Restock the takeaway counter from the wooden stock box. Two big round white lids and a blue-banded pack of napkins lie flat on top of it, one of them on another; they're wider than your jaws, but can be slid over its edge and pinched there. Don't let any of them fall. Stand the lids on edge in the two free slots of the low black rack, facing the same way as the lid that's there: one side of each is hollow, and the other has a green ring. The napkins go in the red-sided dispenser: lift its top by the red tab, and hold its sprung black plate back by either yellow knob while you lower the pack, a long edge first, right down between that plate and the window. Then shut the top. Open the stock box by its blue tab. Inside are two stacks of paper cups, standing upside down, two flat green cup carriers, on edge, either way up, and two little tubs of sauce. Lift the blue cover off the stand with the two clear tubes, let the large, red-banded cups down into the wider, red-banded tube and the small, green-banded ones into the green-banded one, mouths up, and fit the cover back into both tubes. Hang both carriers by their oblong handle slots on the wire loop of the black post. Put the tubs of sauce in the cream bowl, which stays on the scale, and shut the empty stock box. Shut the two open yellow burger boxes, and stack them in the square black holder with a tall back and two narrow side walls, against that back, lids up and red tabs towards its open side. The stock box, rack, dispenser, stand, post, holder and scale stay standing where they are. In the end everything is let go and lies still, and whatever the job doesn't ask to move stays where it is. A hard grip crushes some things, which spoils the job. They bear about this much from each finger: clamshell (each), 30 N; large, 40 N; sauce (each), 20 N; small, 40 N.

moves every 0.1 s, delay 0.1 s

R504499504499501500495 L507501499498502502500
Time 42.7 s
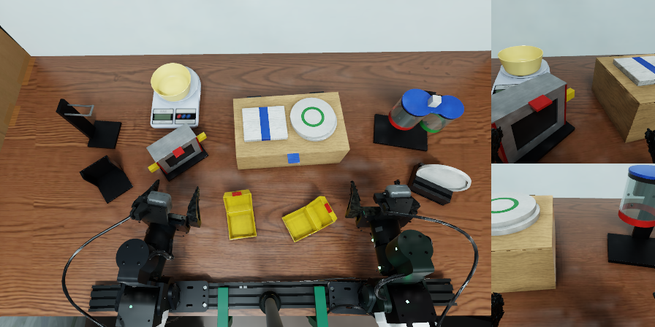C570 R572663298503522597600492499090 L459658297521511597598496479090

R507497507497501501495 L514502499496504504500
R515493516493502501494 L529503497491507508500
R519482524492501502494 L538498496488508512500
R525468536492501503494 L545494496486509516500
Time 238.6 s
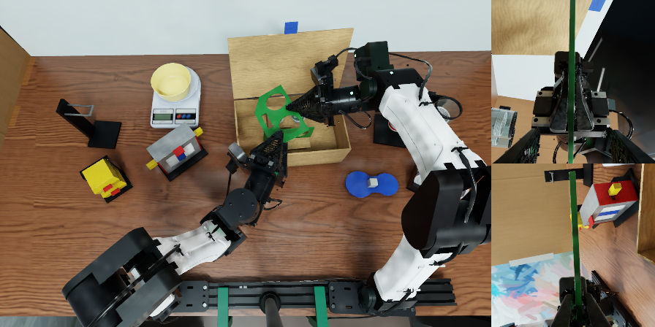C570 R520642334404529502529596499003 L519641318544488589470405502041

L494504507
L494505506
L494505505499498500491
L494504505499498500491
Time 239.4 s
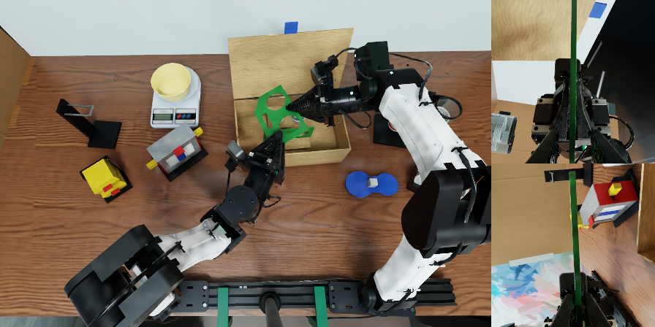C570 R520642334404529502529596499003 L517642320542489590470405502014

L499499500500500499490
hold
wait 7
R500501500500500500523
R500501500500500500523
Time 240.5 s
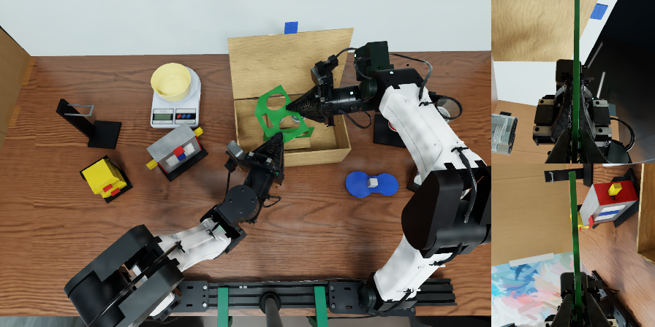C570 R520642334404529502529596499006 L517642320542489590470405502003

R500501500500500500515
L502500498
L502500498
L502500498
L501501494
L499501489
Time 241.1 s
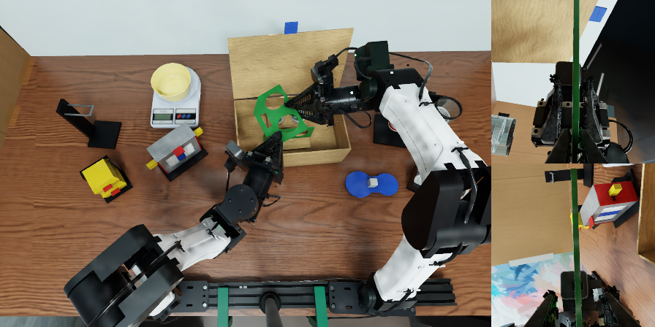C570 R520642334404529502529596499024 L517642321541489590469405502003

R506499500 L489500486500501504498
R512498500 L481496482500501506498
R525494501 L470483489501503511498
R535493503 L464477496501505517498
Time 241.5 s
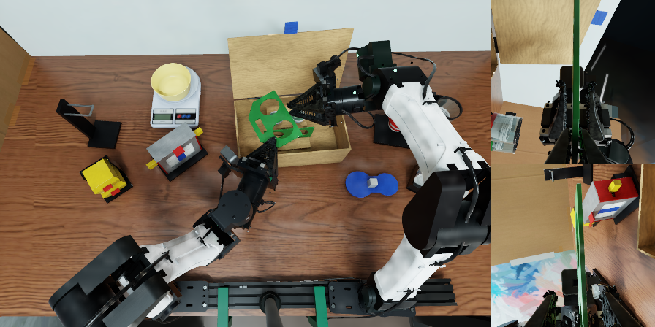C570 R522640333405530502530595496024 L513642317542493591473404504003

R533502507509496499500 L454475503501508522498
R528514510515491497500 L453476503502512526498
R512531511528481492500 L450479506503516531498
R502542511539474487500 L449478507504520534498
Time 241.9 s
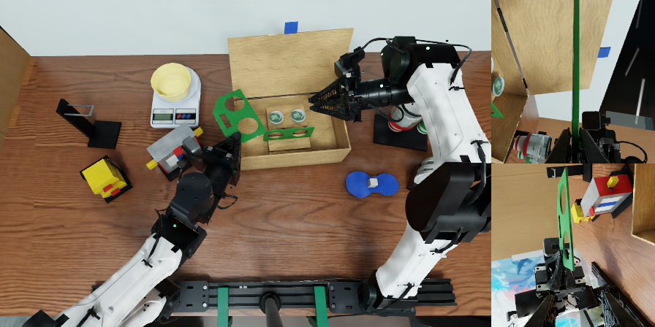C570 R533635333405531500531595502024 L491641320540512591498401514003

R497550511545469484500 L446482507504523538498
R495554508546467481500 L447486506504526540498
R493556506545465480500 L447490507505527541498
R495557506544465479500 L446497511505528542498
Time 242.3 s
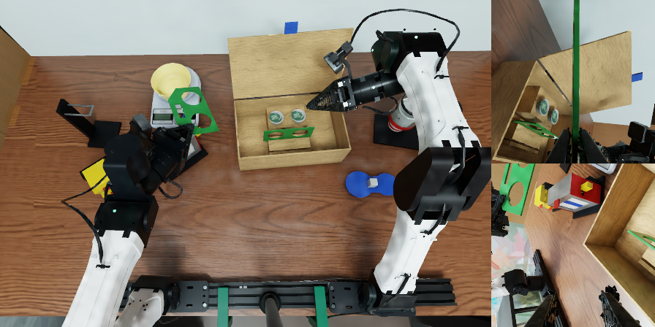C570 R532644336412547493537576553024 L466640325540537584535409523003

R496557508544466478500 L442503513505527543498
R497559507542467477500 L438504516506527545498
R498559500538468476500 L435507517507526545498
R499549497538468477500 L432511519506524546498
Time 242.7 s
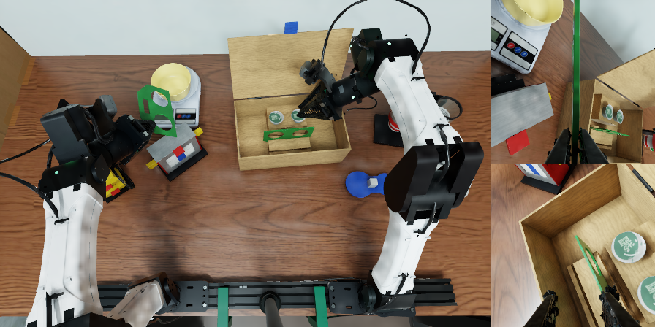C570 R529659341426567497523530593024 L443645329537558572570431520003

R501533495531474481500 L431519518504522545498
R503525494523480484500 L428525517502520545498
R504519493512488489500 L431535515499517542498
R504515493504493493500 L434543513497515539498
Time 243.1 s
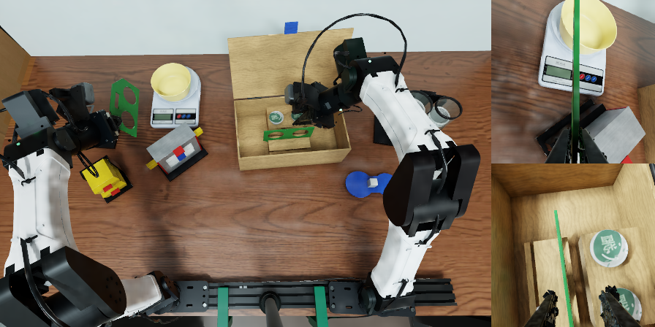C570 R528667342438578506500492600024 L420652335523570568594466504003

R502512492499497496500 L445537510498512531498
R501510493498498497500 L453528507498509523498
R500510493497499498500 L467512505499507515498
R500509493497500498500 L478503505500505509498
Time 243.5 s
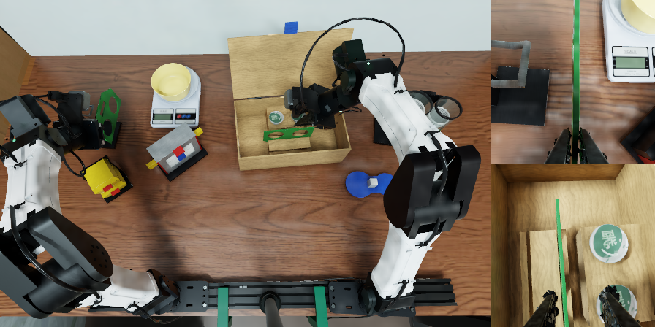C570 R529669342441580507495488599024 L403664337508576564600494495003

R499508493497500498500 L488498505501504505498
R499505495 L494498504501503502498
R499501498 L496500503
L497500503
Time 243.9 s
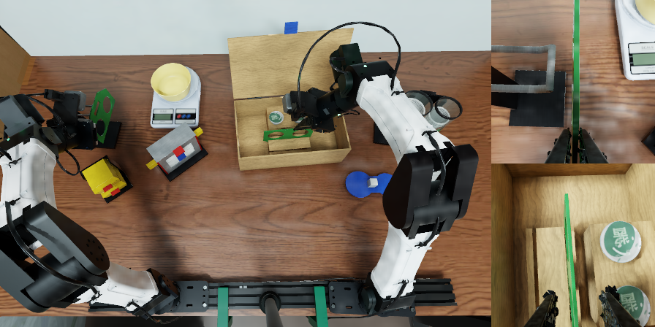C570 R529671341442582505494490599024 L399664337506576564600499492003

L498500503
L498500503
hold
hold
